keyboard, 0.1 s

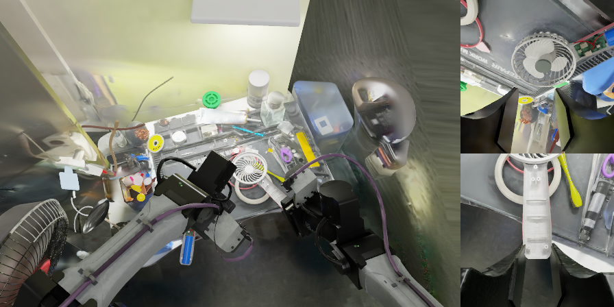R 137 783 225, -48 64 60, 79 1 62, 28. L -82 757 241, 8 97 22, -64 22 -73, 43. Camera 846, 0 90 43, 100 1 0

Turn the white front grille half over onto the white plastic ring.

R> x28 L> x1
